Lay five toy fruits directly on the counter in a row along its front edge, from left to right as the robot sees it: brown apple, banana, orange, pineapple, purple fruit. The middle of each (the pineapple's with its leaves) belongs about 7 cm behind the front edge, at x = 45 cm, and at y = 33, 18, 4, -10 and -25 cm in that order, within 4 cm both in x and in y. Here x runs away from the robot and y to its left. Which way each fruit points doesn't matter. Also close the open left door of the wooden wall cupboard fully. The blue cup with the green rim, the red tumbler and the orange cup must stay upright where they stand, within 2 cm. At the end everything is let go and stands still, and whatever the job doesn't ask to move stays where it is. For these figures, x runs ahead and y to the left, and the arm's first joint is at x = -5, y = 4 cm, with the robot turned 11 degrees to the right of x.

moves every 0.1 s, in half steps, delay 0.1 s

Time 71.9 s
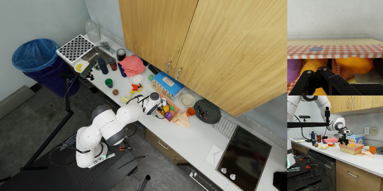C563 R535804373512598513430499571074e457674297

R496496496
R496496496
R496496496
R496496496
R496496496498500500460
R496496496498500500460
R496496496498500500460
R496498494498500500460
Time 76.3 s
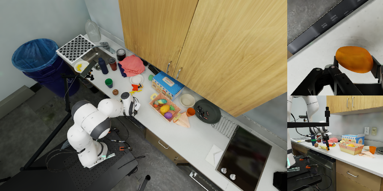C563 R486813369518598502476502597055e437663301

R510522531504498504490
R510518529504498502490
R510518527
R510518527
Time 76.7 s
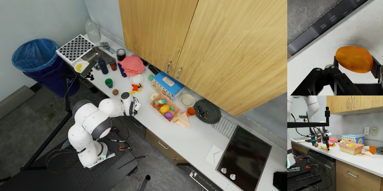C563 R486814370518598502476502597055e438664302

R508518526504498504490
R505516518
R503510510
R502502502
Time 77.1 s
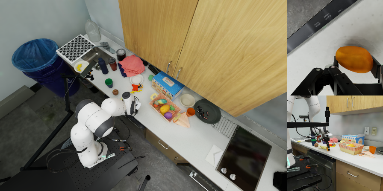C563 R487816373517598504476501597055e441666304

R500496498
R500492496
R500492496
R500492494
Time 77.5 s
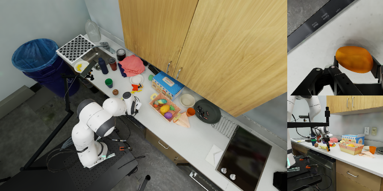C563 R487817373517599504476500597055e442667304

R500492494
R500492494
R500492494
R500492494
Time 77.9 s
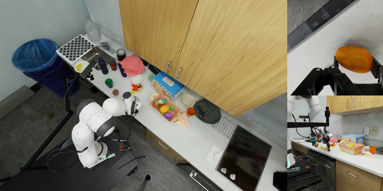C563 R487817373517599504475500597055e442667304

R500492494
R498494494
R496496494
R494498494
R494500496
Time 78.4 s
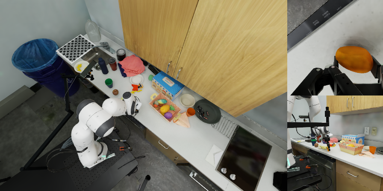C563 R488816373517598504475500597055e441666304

R496500498
hold
hold
hold
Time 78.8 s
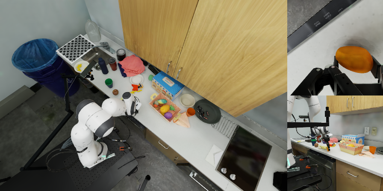C563 R487816373517598504475500597055e441666304

hold
R498500502500500500519
R500500500500500500519
R500498500500500500519
R500496500500500500515
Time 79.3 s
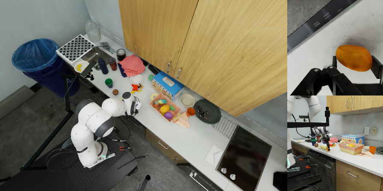C563 R487816373517598504475500597065e441666303

R494468498
R488442495
R485418491500502500506
R487402485498504498506
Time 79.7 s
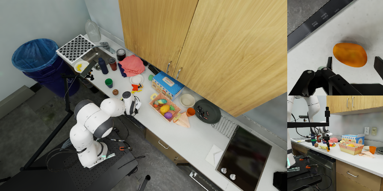C563 R486812374516599506475498597074e438664302

R499402482496510500506
R511404479496514500500
R541430479496516502500
R563456478498516504500
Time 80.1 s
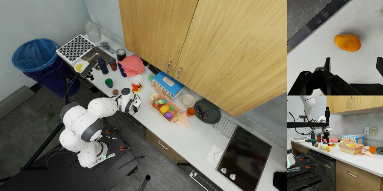C563 R486798372515599505481499598080e427659296

R581478481498516506500
R593490486500514506500
R600494494501514508500
R600500500501514510500
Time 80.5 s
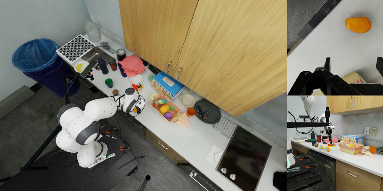C563 R496792367516599503489499599080e425657294

R600506504501516512500
R603510506501516512500
R603512506501516512500
R605512505501514512500
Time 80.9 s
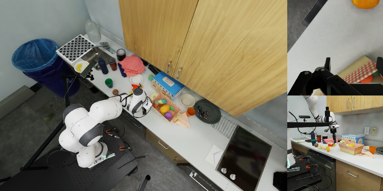C563 R510789364514599502497499600080e431659293

R605512505501514512500
R606512503503514512500
R606514501503516512500
R606514501501516512500
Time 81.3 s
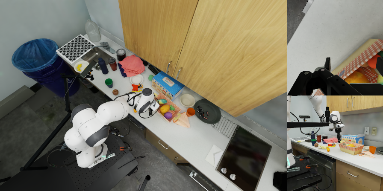C563 R523788361512599501504498600080e438662294

R606516499501516512500
R608516501501516512500
R608516501501514512500
R610518499501514510500
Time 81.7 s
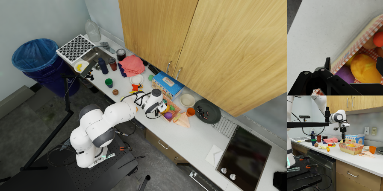C563 R536786359509600501513498599080e446665294

R610518499501516510500
R608520497501516510500
R580522503501512510500
R574524503501510510500
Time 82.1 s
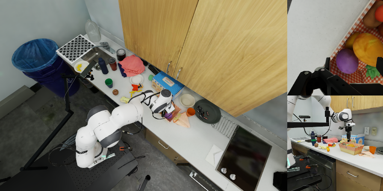C563 R550784356507600501520498598080e453670294

R568526504501510510500
R566524502501508508500e552552525
R558524502501508508500e546548525
R550532503498506506500
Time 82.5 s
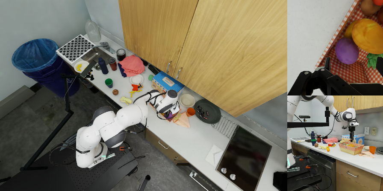C563 R558783355505600502525497597080e458674295

R543536507496506506500
R535538512496506506500
R533540510498506506500
R533540510498506506500
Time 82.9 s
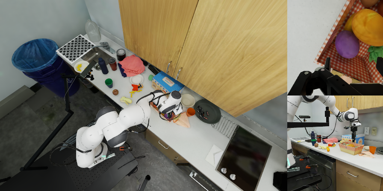C563 R562784354504600502527497596080e461677296

R532540506496506506500
R532538506496506506500
R527536508496506504500
R523534509496504504500
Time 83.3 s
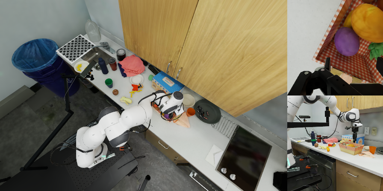C563 R565785354503600503529497596080e463679296

R517532509496504504500
R513530509496504504500
R513530509496504504500
R511530509496504504500
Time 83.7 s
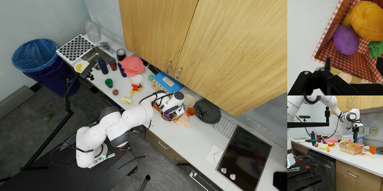C563 R566786354502600503529497596080e464681297

R513528509
R514518507
R512508505
R508498499
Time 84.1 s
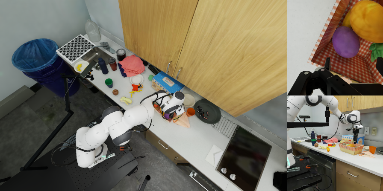C563 R567790355501600501530499595080e466684299

R502492498
R498492496
R496494496
R494496496
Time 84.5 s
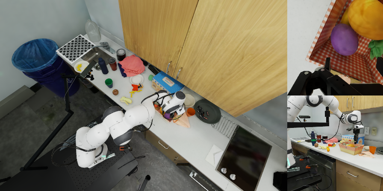C563 R568790356501600501531499595080e467685299

R494496496
R494496496
R494496496
R494496496
R494496496
R496516500491500509500
R498538502483500519500
R504556506480500525500
R521576513478498525500
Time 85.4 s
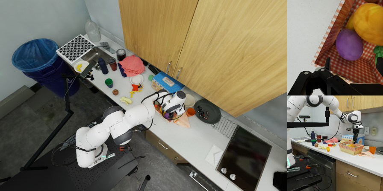C563 R564790354494600497531505595080e468687300

R529588512481498519500
R530590506485498511500
R530580500486498507500
R528554494488498501500
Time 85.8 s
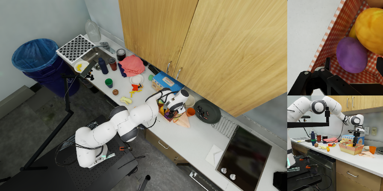C563 R563800355481598490530516594080e474699305

R526538492490498499500
R521532491492498497500
R517530489492498497500
R515532489492498497500
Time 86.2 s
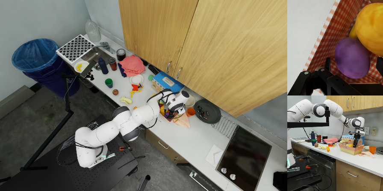C563 R563804355479597488530518594080e476704307

R515536489492496497500
R513538489492496497500
R513538487492496495500
R515534489494496494500
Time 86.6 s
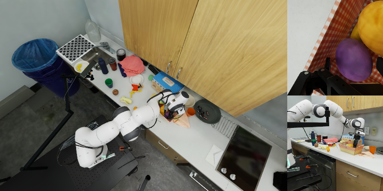C563 R563806355478597488530519594080e477705307

R517528491494496494500
R518524493494496492500
R518522493494496492500
R518522493494496492500
R518522493494498492500
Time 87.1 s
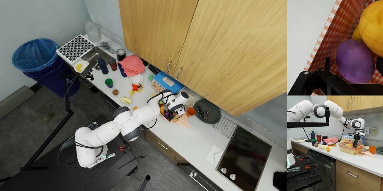C563 R563807354478597487529520594080e477705307

R516522495496498494500
R512516497
R508508499
R506500502
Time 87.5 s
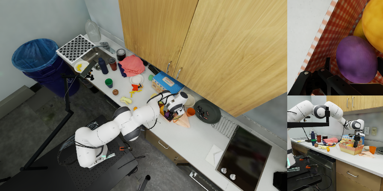C563 R564810353480597484528521594080e477707308

R506496502
R504494502
R504496502
hold
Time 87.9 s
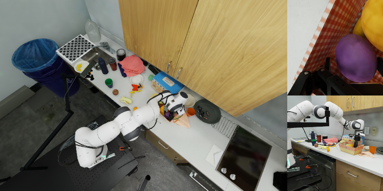C563 R565810353481597484529521594080e477707308

hold
hold
R496502498
R496500498
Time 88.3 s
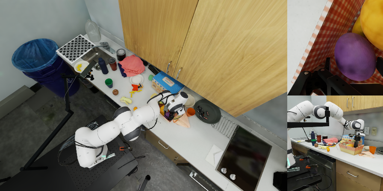C563 R565810353481597484529521594080e477707308

R496498498
R496498498
hold
hold
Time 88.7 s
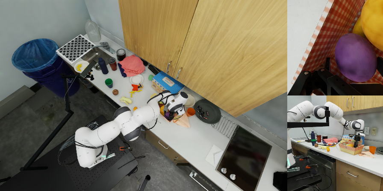C563 R565810353481597484529521593080e477707308

hold
R498498500500500500460
R498500500500500500460
R500500500500500500460
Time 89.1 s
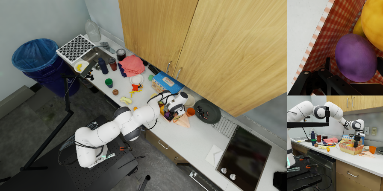C563 R565810353481597484529521593079e477707308

R500500500500500500460
R500500500500500500460
R500500500500500500460
R500480500500500500460
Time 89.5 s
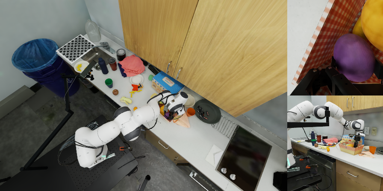C563 R565810353481597484529521593062e477707308

R500460500
R500434500508500494490
R498412502513500485490
R494398498521498477490
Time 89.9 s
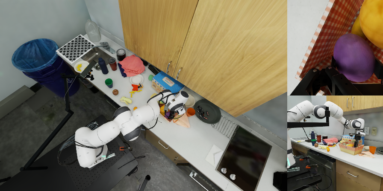C563 R566806354482597485529520594062e476705307

R484392493526498472490
R461400478527492476490
R442412466527486478490
R425436453517472489490
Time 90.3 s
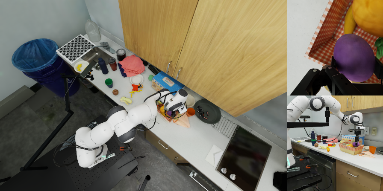C563 R570792354498600494529507595062e470691302

R414458443508460497490
R408478436500452504490
R412488435496448504490
R416496433494446504490
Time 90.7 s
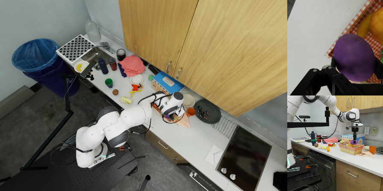C563 R562785346500600495511505599062e461677296

R417496429492444503490
R423502431492444501490
R428506432492444499490
R434516442492444499490
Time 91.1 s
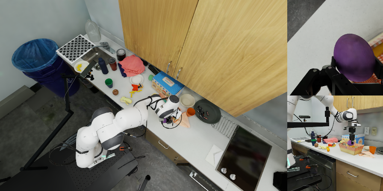C563 R554786338498600491487509599062e456672292

R441526448490444501490
R451540459490442501490
R460550468490442501490
R471564480492442501490
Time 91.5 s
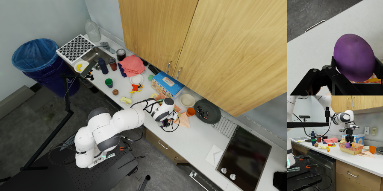C563 R546791330500599483458515589062e453669290

R477574487492444501490
R486580497494446502490
R490580503494452502490
R492572506496458502490
